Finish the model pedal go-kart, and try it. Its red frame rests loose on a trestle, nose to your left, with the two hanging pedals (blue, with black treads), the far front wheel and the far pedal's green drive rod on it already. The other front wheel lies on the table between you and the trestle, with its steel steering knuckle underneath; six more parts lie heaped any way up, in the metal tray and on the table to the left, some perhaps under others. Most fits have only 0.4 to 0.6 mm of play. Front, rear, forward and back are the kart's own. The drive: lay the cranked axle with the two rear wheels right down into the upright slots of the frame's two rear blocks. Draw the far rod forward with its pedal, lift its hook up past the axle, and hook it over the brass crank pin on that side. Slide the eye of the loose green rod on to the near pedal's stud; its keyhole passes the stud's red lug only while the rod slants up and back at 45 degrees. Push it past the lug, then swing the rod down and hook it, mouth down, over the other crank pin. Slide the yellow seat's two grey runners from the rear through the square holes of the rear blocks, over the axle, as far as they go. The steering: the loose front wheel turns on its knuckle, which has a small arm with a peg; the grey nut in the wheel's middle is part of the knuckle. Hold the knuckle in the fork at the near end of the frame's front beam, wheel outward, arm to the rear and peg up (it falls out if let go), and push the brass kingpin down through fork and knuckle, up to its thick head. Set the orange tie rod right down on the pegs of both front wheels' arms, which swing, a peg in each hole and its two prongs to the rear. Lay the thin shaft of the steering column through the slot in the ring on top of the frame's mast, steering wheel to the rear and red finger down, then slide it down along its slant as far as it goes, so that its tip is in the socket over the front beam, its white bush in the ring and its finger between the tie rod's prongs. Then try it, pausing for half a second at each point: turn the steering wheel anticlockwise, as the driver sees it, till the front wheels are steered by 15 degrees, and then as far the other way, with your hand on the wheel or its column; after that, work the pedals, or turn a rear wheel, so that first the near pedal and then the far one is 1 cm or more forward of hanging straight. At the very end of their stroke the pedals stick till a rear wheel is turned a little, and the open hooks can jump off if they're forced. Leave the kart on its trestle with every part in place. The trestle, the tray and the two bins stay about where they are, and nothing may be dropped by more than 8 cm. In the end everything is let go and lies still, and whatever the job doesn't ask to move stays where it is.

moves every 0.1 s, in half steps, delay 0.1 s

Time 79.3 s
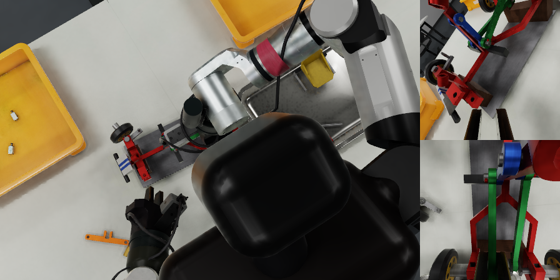C579 R497799317492600495454500589008e553704342 L467806282500552585577555467016e437737184

R502504501
R502504501497500505493
R502504501
hold
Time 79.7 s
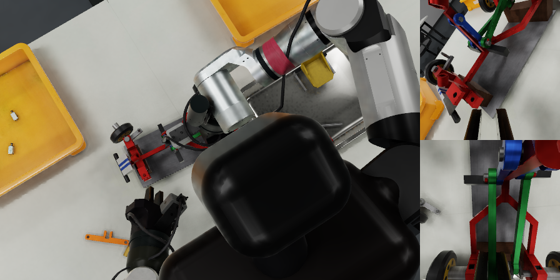C579 R497800318489599494453500588008e555705343 L467806282500552585577555467016e437737184

hold
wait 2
R500504500498500503493
R498506499496500507493
R501506498496502507493
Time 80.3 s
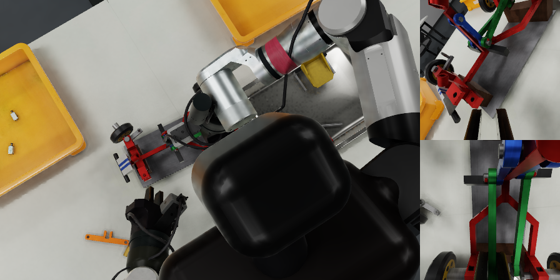C579 R497800317486599492453500588008e557705343 L467806282500552585577555467016e437737184

R501506498496502507493
R500504500
R498504499498500503493
R498504499498500506493
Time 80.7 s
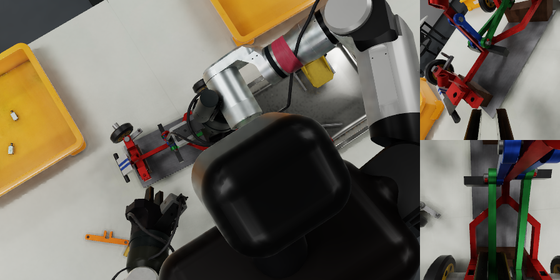C579 R497801317483598490454501589008e560706343 L467806282500552585577555467016e437737184

R500506500498500506493
R500504500497500505493
R500504500497500505493
R500504500497500505493
